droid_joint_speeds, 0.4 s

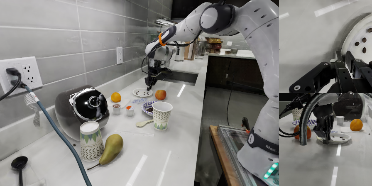R joints -45 42 0 -85 16 124 -24, 532 -457 21, 13 21 -97, 48 84 25, 14. Camera 359 491 401, 23 -89 -40, -96 -27 3

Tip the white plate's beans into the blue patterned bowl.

[0.03, -0.30, -0.03, -0.08, -0.04, -0.22, 0.05, 1.00]
